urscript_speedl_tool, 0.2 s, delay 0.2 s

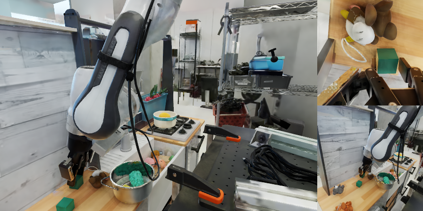R -251 353 472, -25 97 5, -20 -1 -98, 39. Camera 382, 0 25 97, 100 0 0

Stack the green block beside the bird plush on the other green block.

speedl(in_tool([0.003, 0.005, -0.048, 0.02, 0.01, 0.00]), a=5)
rq_move(255)
